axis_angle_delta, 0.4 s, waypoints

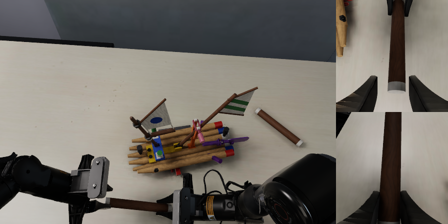R 155 1 42, 3 86 -50, 99 3 13, 21. L 147 132 115, 10 -50 -86, -99 -10 -5, 33. Camera -8 -31 734, 55 6 -83, 10 -99 0

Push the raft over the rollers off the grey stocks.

right gripper: 0.0
left position: 2.3 -0.7 1.4; rotation: -0.17 0.56 0.81 34.6; gripper: 3.4
